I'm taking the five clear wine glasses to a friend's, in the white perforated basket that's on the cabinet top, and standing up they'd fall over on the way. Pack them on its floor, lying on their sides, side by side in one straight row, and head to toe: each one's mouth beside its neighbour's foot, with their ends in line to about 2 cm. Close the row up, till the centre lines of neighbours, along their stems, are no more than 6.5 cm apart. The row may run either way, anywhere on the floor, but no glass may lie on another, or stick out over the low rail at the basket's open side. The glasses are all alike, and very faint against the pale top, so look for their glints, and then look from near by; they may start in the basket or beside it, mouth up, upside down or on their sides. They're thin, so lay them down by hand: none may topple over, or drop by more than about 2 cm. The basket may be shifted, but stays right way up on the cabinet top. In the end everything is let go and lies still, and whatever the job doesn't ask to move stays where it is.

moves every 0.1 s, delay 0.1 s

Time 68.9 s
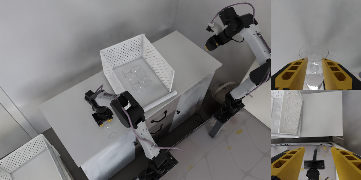C553 R612707486474590536581501558065 L460786408501600497584500554033

hold
hold
L500500500500500500495
L500500500500500500495
L500500500500500500491
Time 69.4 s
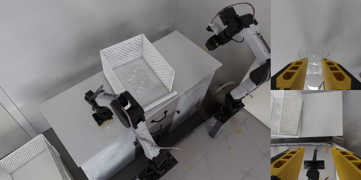C553 R612707486474590536581501558065 L460786408501600497585500553030

L500500500500500500491
L500500500500500500491
L500500500500500500491
L500500500500500500491
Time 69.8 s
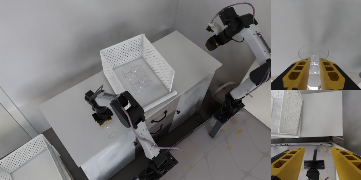C553 R612707486474590536581501558065 L460786408501600497585500553017

L500500500500500500493
L500500500500500500495
L500500500500500500495
L500500500500500500495
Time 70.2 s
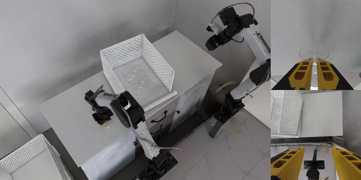C553 R612707486474590536581501558065 L460786408501600497585500553007

L500500500500500500495
L500500500500500500495
L500492500500500500506
L500483500
L500470501
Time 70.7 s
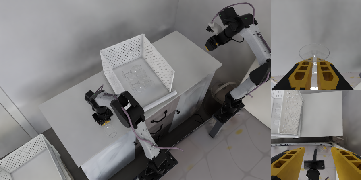C553 R612707486474590536581501558065 L460786408502600497585500553007

L499456503
L497439509503499505500
L498425513505498509500
L505412515506496512500
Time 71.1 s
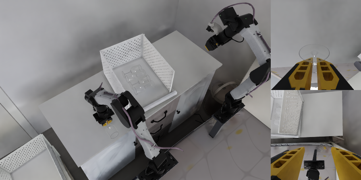C553 R612707486474590536581501558065 L463780405508599490584499554007

L512406517506494515500
L521405517507491516500
L526407515507489517500
L532410515511486516500
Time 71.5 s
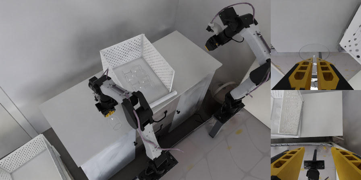C553 R612707486474590536581501558065 L469756407500600490582506557007

L536412516514484517500
L542419520518480514500
L546425524522478512500
L547439528524474507500
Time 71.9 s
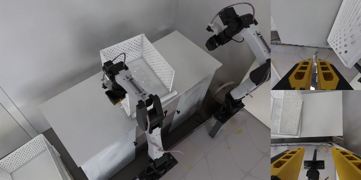C553 R612707486474590536581501558065 L482735413488599499574510566007

L549451529524473502500
L549468532523469496500
L550480536522467492500
L551496542520463488500
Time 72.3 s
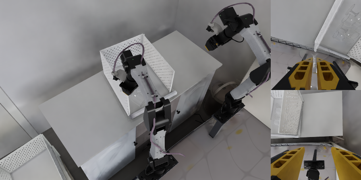C553 R612707486474590536581501558065 L497726423484598513557499582007

L554510542517461484500
L550531538511457483500
L545547534505455481500
L532555525502454483500
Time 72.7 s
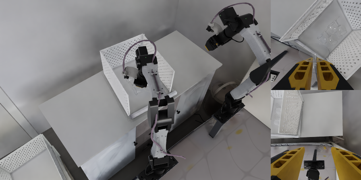C553 R612707486474590536581501558065 L512732438488596525525479594007

L523554519501455485500
L513548511501458488500
L507544509501462490500
L503540506500469493500
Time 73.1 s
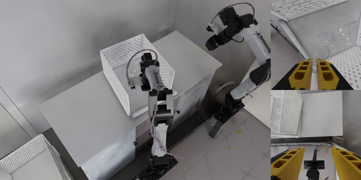C553 R612707486474590536581501558065 L518752445490597521482478596007

L501536505500476495500
L501528504500483497500
L501522503500489498500
L501511502501493499500
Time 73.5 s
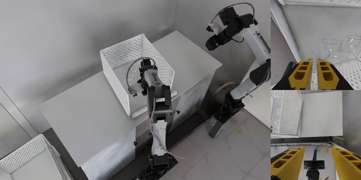C553 R612707486474590536581501558065 L518765447491598518460480589007

L501503501501496500500
L502498500
L502497501
L502496501
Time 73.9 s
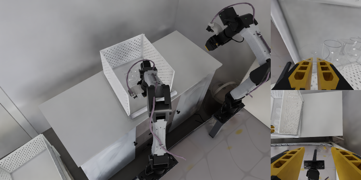C553 R612707486474590536581501558065 L518767447491598517457481588007

L502496501
L501496501
L501496501
L501496501
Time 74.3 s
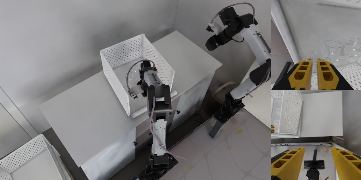C553 R612707486474590536581501558065 L517767447490598517456480587007

L502496501
L502496501
L502496501
L501496501
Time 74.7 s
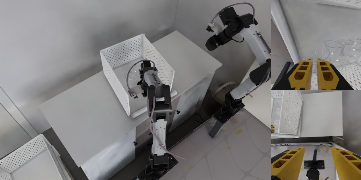C553 R612707486474590536581501558065 L518767447490598517455480587007

L500496501
L500496501
L500496501
L500497501
L500496501
L500497501
L500497501
L500497501
L500497501
L500497501
L500498501
hold
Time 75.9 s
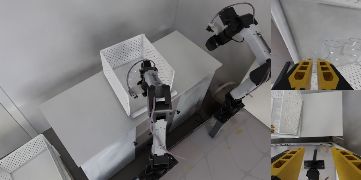C553 R612707486474590536581501558065 L518767447490598517456480587007

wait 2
L501505502
L502511504501500498500
L502517504
L503523501
L502528496496500498500
